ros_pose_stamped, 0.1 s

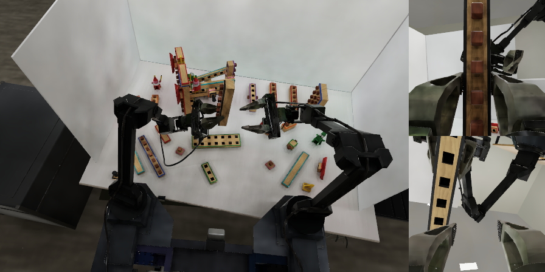R 254 -72 346, -22 97 7, -94 -18 -30, 54. L 303 5 296, 1 -88 48, -100 -4 -5, 31. Camera -197 31 996, 50 3 -87, 7 -100 1
right_pose: {position: {x: 0.2541, y: -0.0717, z: 0.3461}, orientation: {x: -0.589, y: 0.341, z: 0.495, w: 0.540}}
right_gripper: {position: 0.0537}
left_pose: {position: {x: 0.3031, y: 0.0052, z: 0.2959}, orientation: {x: 0.354, y: -0.368, z: 0.630, w: 0.585}}
left_gripper: {position: 0.0314}

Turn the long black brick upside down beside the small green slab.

right_pose: {position: {x: 0.2588, y: -0.0659, z: 0.3617}, orientation: {x: -0.554, y: 0.329, z: 0.520, w: 0.560}}
right_gripper: {position: 0.0546}
left_pose: {position: {x: 0.3003, y: 0.0073, z: 0.2968}, orientation: {x: 0.353, y: -0.362, z: 0.630, w: 0.589}}
left_gripper: {position: 0.0000}
